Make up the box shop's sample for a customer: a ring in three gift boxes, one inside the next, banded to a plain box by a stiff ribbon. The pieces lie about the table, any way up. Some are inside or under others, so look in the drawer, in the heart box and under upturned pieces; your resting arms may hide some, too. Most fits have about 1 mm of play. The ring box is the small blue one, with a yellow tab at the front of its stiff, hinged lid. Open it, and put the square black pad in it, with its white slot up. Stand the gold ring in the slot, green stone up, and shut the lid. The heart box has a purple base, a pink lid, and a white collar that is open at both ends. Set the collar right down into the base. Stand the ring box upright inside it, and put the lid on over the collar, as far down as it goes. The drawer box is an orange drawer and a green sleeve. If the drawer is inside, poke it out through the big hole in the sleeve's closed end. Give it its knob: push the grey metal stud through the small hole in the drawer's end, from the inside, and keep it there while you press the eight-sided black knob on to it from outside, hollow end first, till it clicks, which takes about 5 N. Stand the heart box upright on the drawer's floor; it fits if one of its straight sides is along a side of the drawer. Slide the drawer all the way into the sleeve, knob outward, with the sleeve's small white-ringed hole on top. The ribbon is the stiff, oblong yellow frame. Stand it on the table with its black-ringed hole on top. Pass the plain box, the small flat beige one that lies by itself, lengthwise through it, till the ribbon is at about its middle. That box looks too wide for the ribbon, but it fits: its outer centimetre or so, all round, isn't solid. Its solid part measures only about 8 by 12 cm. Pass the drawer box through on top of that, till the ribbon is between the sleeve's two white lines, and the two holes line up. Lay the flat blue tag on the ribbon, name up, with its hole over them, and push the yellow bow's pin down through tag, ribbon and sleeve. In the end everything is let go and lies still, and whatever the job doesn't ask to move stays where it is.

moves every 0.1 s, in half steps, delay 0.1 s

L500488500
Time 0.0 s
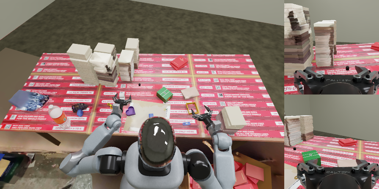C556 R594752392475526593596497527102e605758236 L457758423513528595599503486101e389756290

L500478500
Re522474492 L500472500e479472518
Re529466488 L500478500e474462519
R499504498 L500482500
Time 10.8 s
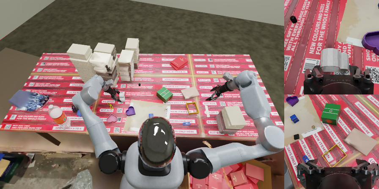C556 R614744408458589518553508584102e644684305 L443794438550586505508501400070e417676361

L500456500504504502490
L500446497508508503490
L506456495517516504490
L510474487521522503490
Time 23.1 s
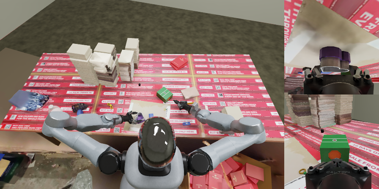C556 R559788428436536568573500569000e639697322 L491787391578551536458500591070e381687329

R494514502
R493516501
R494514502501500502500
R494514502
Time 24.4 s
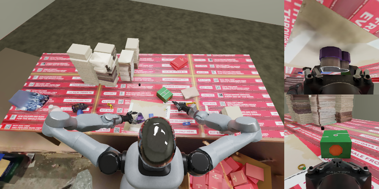C556 R557794428436536568573500569000e638700325 L491787391578551536458500591071e381687329

L499500498498500501514
L497500500498500501505
hold
hold
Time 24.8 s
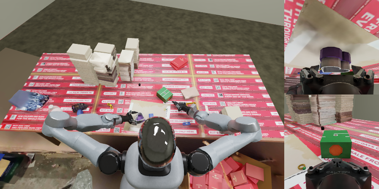C556 R557794428436536568573500569000e638700325 L491787390578551536458501591085e381687328

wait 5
R495502507 L486492493
R489504512 L473482486
R480504520 L458472481
R475502524 L448466476
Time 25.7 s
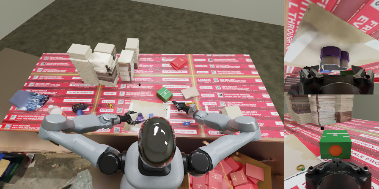C556 R556794430436536568573500568000e637701327 L487784389578552536458500591085e378687322

R481502518 L462474483
R481502518 L481484490
R478504524 L487488490
R471502530 L490494495
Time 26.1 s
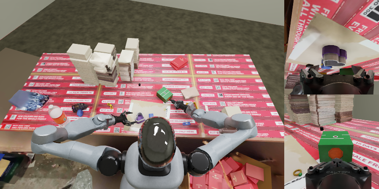C556 R552795434436536568573500568000e634702331 L480780386578551536458500591085e373689308

R475504529
R484502519e490512513
R486502514
R486502514
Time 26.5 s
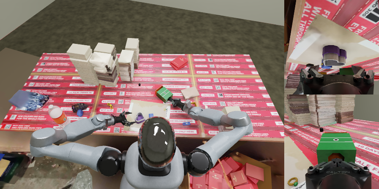C556 R548795438436536568573500569000e631703336 L479779385578551536458501591085e373690305

R485502516
R486500514
R492500509
R491500508
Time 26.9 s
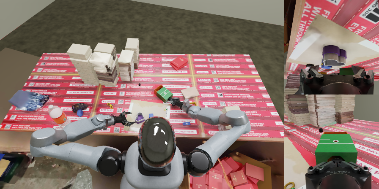C556 R546795441436536568573500569000e630704337 L479779385578551536458501591085e373690305

R488502510
R485502513
R491502508
R495500504
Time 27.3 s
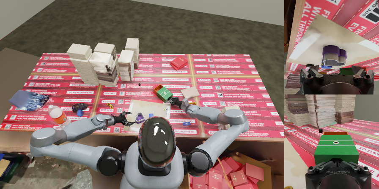C556 R545796443436536568573500569000e629705339 L479779385578551536458500591085e373690305

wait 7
R506498495
R509498489
R523498475
R531498463
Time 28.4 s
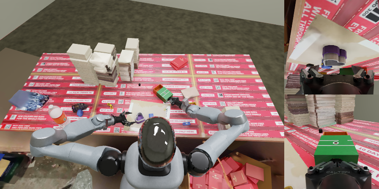C556 R545795442436535568573500569000e630704338 L479779385578551536458500591085e373690305

R538498455
R535494455
R532488460
R527480464
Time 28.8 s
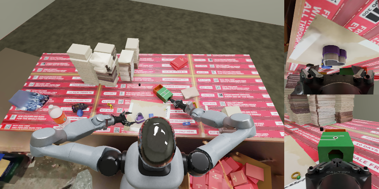C556 R553794434436536568573500569000e635702330 L479779385578551536458500591085e373690305

R511450482496500498500
R497424500492500494500
R476392521494500492500
R468388527489498491500
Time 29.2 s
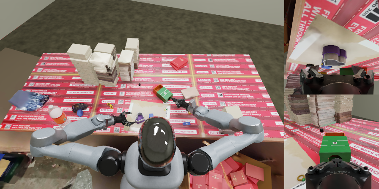C556 R554782432438543566573501568000e638695324 L479779385578551536458500591085e373690305

R460392539487498488500
R455396549484498485500
R443414556480498480500
R444430564478498477500
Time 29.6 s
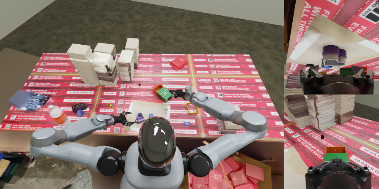C556 R547766439443556560573502568000e635685327 L479779385578551536458500591085e373690305

R447464564479498478500
R455488564480500480500
R472506547484500485500
R475520542488500486500
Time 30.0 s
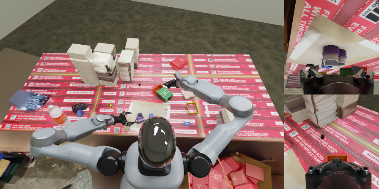C556 R536760450452573548573503569000e619675344 L479779385578551536458500591085e373690305

R477544541484502485500e416480561
R467550536484500485500e404480563
R486550533490500488500
R496550527494502492500
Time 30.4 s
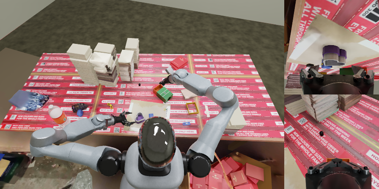C556 R529767457459582541572502569000e603672355 L479779385578551536458500591085e373690305

R499552517492502494500e450504527
R493540511493500495500e449494523
R500528513498500494500
R505516509
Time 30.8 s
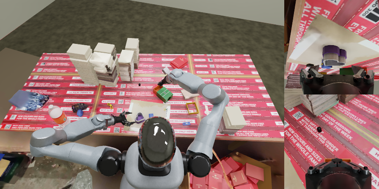C556 R528776460462585537573503569000e594673361 L479779385578551536458500591085e373690305

R500518503
R500518503499500498500e472492508
R500520503e468490509
R504516505499500496500
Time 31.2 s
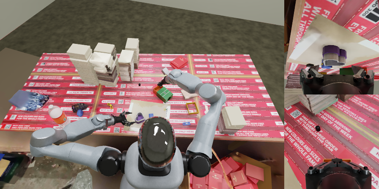C556 R527779461463585536573503568000e590673362 L479779385578551536458500591085e373690305

R505514506
R500516503497500497500
R500514500
R502508499
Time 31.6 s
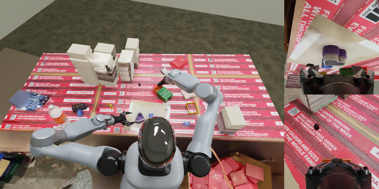C556 R527781462464586536573502568000e587673364 L479779385578551536458500591085e373690305

R504504499
R504504499
R504504499
R504504499
R504504499
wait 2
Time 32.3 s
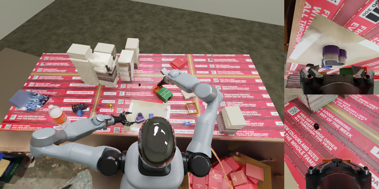C556 R527782462465587535573502568000e586674364 L479779385578551536458500591085e373690305

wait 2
R500502500500500500540
R500504500500500500540
R500506500500500500540
R500508500500502500540
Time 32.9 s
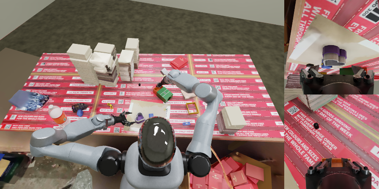C556 R527782462465587535573502568033e586674364 L479779385578551536458500591085e373690305

R500508500500502500540
R497508500500500500540e487496503
R497508500500500500534e487496503
R498508501500500500521
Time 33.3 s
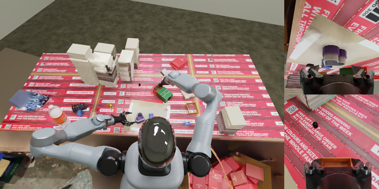C556 R527785462465587535574502568085e586675364 L479779385578551536458500591085e373690305

R500510503500500500510
R498520501
R496526498
R496524498
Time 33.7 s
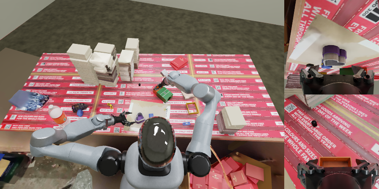C556 R527787462465587535574502568101e585676365 L479779385578551536458500591085e373690305

R497520500
R498516501
R498510501
R498510501
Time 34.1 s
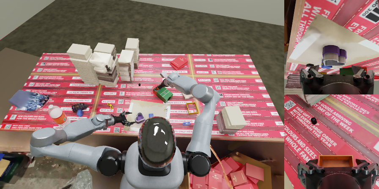C556 R527791462465587535574503568101e584678366 L479779385578551536458500591085e373690305

R497510500
R497516500
R497510500
R497504500
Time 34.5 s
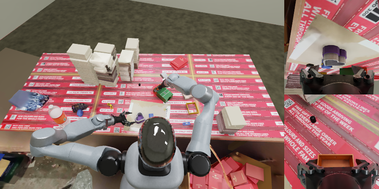C556 R527793462465587535574503568101e584679366 L479779385578551536458500591085e373690305

hold
hold
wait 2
R500500500500500500460
R500500500500500500460
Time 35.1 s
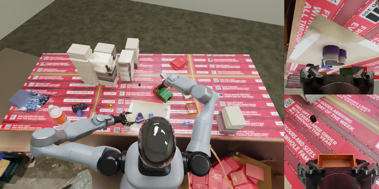C556 R527794462465587535574502568096e584680367 L479779385578551536458500591085e373690305

R500500500500500500460
R500500500500500500460
R500500500500500500460
R500500500500500500460
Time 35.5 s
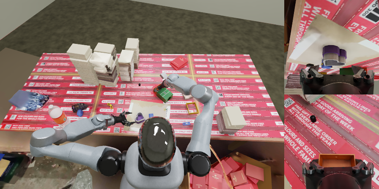C556 R527794462465587535574502568086e584680367 L479779385578551536458500591085e373690305

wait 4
R495500504
R494500508
R481500518
R474502528
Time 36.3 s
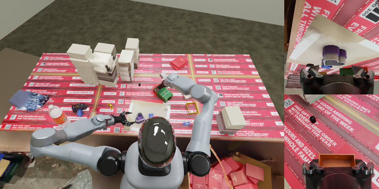C556 R526794464465587535574502568086e582681367 L479779385578551536458500591085e373690305

R463500537
R464500541
R475500529
R481498524
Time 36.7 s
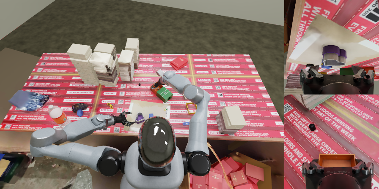C556 R519794471465587535573502568086e574686370 L479779385578551536458500591085e373690305

R483500523
R480500522
R484500519
R490498513
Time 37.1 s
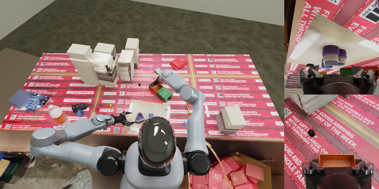C556 R516794475465587535574502568086e569690371 L479779385578551536458500591085e373690305

R491498511e497516503
R491500511e497516503
R486500512
R489500512
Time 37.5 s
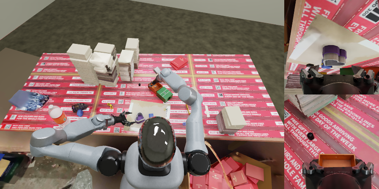C556 R515794476465587535574502568086e568693372 L479779385578551536458500591085e373690305

R491498511
R497500505
hold
hold
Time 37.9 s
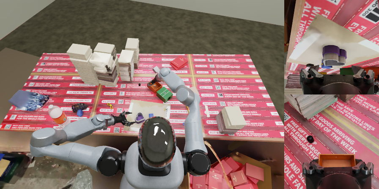C556 R513794478465587535574502568086e565694372 L479779385578551536458500591085e373690305

hold
R499484498
R497470497500496500490
R492432494500486500490
R491408489502480499490
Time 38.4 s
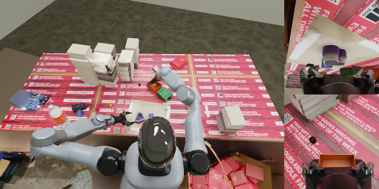C556 R512790477464587533571503570086e565692372 L479779385578551536458500591085e373690305

R484400485502474499490
R478410474500466497490
R476432465499464496490
R473440462499464496490
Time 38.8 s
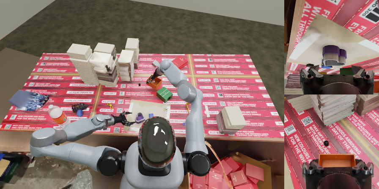C556 R508771470458588523552502585086e565681370 L479779385578551536458500591085e373690305

R473460452500464497490
R472472445500466497490e512474492
R471494432497474500490e533472490
R466502432500484506490
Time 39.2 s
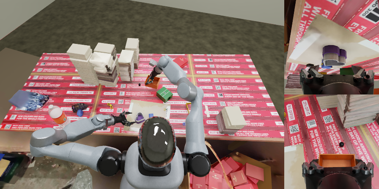C556 R504766461457589514533501594086e564676369 L479779385578551536458500591085e373690305

R470510434501488504490
R473518431498490504490
R474528433498492504490
R476532431498492504490e544500494
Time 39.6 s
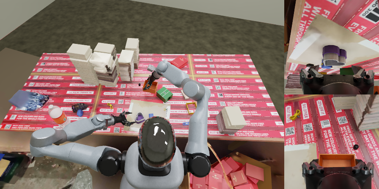C556 R499769449454588511525502597086e571671366 L479779385578551536458500591085e373690305

R483520452500494503490e536508496
R481526456498496504490
R481538450500496503490
R479550439498494504490
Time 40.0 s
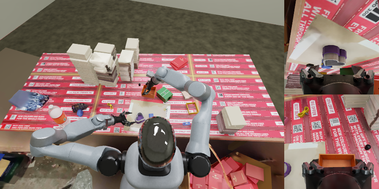C556 R496775440452587510522501598086e577671365 L479779385578551536458500591085e373690305

R485532458
R488532468e520524504
R491534477501498502490e520530504
R490542467
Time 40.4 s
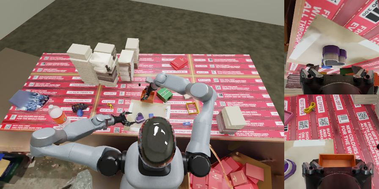C556 R493782433451587508520501598086e580674366 L479779385578551536458500591085e373690305

R491532474
R493518485
R495516491498498501490
R496516495e511522504
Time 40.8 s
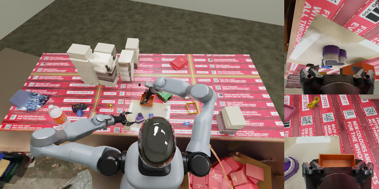C556 R492788429451587507518502598086e582678366 L479779385578551536458500591085e373690305

R497518497e511524504
R497514497
R499512498
R499508498
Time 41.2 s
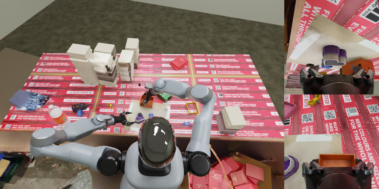C556 R492792428451587507518503598086e583681367 L479779385578551536458500591085e373690305

R499508498
R500510500
R500506500
Re508510501
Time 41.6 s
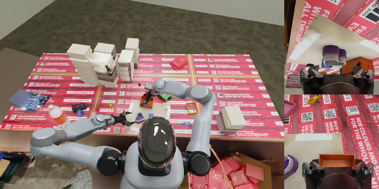C556 R492794428450587507518503598086e583682367 L479779385578551536458500591085e373690305

Re507508499
hold
hold
hold
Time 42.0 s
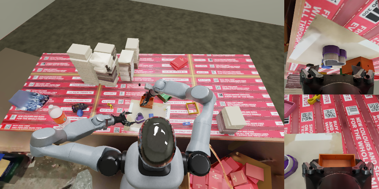C556 R492794428451587507518502598086e584683367 L479779385578551536458500591085e373690305

R500500500501500502516
R500500500501500502516
R500500500500500500514
R499500498500500500505
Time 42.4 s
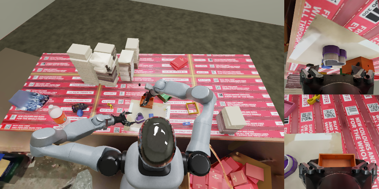C556 R492794428450586507518502598098e584683367 L479779385578551536458500591085e373690305

hold
hold
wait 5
R506490500 L502496514500496500460
R512480498 L502490530498494501460
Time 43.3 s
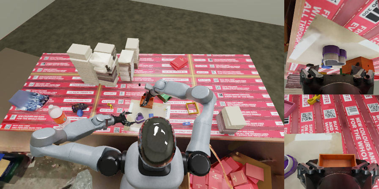C556 R492794428450586507518502598101e584683367 L479779386578551536457500590080e373689306

R518468500502496499500 L503486550497490503465
R523464499500494497500 L502486567495486504484
R524466501502494496500 L503486566497486505494
R524478501503488492500 L503490568497486505500
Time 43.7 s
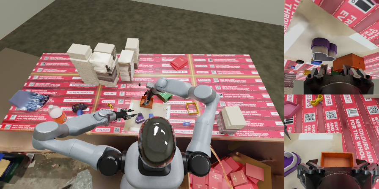C556 R495788427451587506515502599101e586679366 L480776396574553541450502587041e376685314

R521486500505482490500 L504496570495484504500
R520488504505480490500 L503498574497484505500
R514490507503488495500 L499500545498490504500
R514492507503488492500 L500500547498490504500
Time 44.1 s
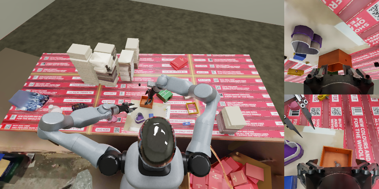C556 R499785427455589503504499600101e585675365 L481774410567557547441502581040e381680324

R518492503505482488500e494498502 L501504562495486504500e533478551
R516488507507478489500e493498501 L505498577497486505500e542476559
R507490505503488495500 L500500550498490504500
R512494505503488492500 L500504547498490504500
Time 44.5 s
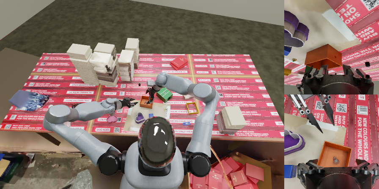C556 R502784428461592501492496600101e584674365 L482774422562559552434503575040e387677333

R515492503505480490500 L501510560495486504500
R519490507507478489500e493498501 L504504576495484504500
R514494507503488492500e501504502 L499504551498490504500
R505492503503490495500 L500506550498490504500
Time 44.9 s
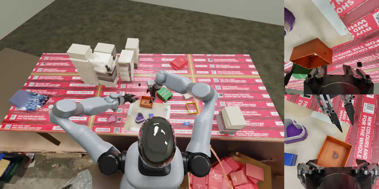C556 R506783428467594499479494598101e581673365 L483775433555562555428503569040e393676341

R514494504503486492500 L499512561495486504500
R514492504503484492500 L504508576497484505500
R510494505503490495500e501504502 L499506551500488503500e534494531
R505498503502496496500e508510501 L502510548500490503500e537496531
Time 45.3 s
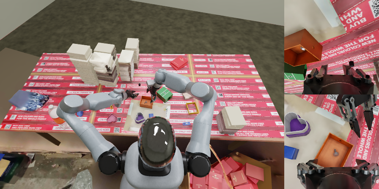C556 R508781429472596498470493595101e580673365 L484777445548565559422503562040e400677349

R500498500 L497518561495486504500
R503498500502496499500 L501514575497484505500
R504498502 L499506551498490504500
L501510544497492503500
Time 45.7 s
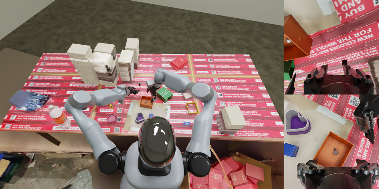C556 R508781429473596498467492594101e581674366 L485780458541568561416501554040e409678356

Re510512502 L498518547497488503500
Re511514501 L500518547498488504500
L500514540498492501500
L500510534498494501500
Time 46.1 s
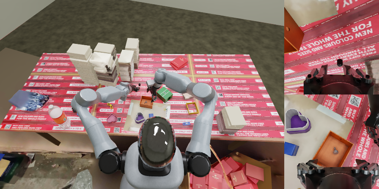C556 R508781429473596499467492594101e583675366 L485783466536569563413501548040e414680361

L496506520e520500512
L500504516500496500500
Re508514501 L497506515500496503500
Re510516502 L499508517
